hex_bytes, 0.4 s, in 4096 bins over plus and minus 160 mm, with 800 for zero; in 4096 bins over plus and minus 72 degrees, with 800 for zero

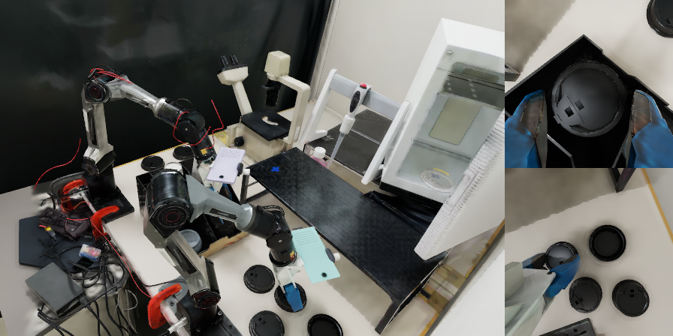R 210 825 549, 40 91 12, 29 0 -96, 71. L 1 759 779, 40 91 -7, -20 1 -98, 96. Camera 847, 7 60 80, 99 -12 0

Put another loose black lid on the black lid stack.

8AF71758983B97479E86A94E76C57E7FD8DA7D94F5
